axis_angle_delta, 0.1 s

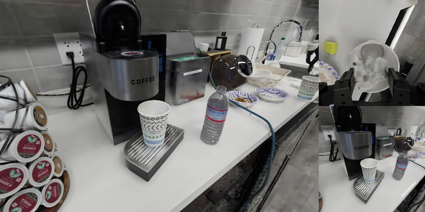R 512 -425 158, -1 0 -100, -91 -41 0, 42. Camera 333 630 357, 72 -50 -48, -56 -83 1

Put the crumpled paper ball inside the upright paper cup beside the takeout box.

position: -0.3 0.3 -2.1; rotation: -0.75 -0.66 -0.01 0.2; gripper: 0.2
